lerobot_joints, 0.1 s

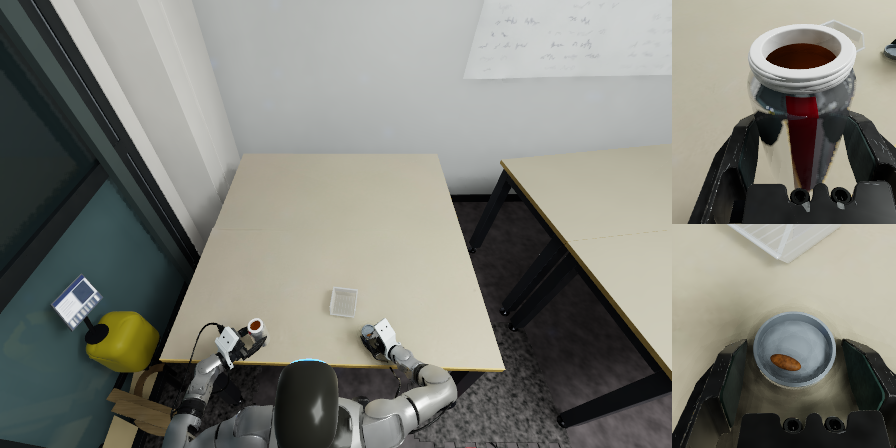R joints -45 -65 96 10 76 -29 5, 323 -147 9, 71 56 -44, 62 -79 -1, 63. L joints 23 72 9 -11 -63 -3 -40, 267 209 135, 72 -66 -20, -67 -74 1, 52. Camera -123 -60 1066, 67 3 -74, 1 -100 -2
{"right_j1.pos": -45.4, "right_j2.pos": -65.2, "right_j3.pos": 96.3, "right_j4.pos": 10.1, "right_j5.pos": 76.3, "right_j6.pos": -29.4, "right_j7.pos": 5.5, "right_grip.pos": 77, "left_j1.pos": 22.9, "left_j2.pos": 71.5, "left_j3.pos": 8.7, "left_j4.pos": -11.2, "left_j5.pos": -62.8, "left_j6.pos": -3.0, "left_j7.pos": -40.3, "left_grip.pos": 64}

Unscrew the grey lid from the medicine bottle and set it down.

{"right_j1.pos": -48.6, "right_j2.pos": -70.9, "right_j3.pos": 95.8, "right_j4.pos": 2.2, "right_j5.pos": 77.5, "right_j6.pos": -25.9, "right_j7.pos": 4.1, "right_grip.pos": 79, "left_j1.pos": 22.9, "left_j2.pos": 71.5, "left_j3.pos": 8.7, "left_j4.pos": -11.2, "left_j5.pos": -62.8, "left_j6.pos": -3.0, "left_j7.pos": -40.3, "left_grip.pos": 14}
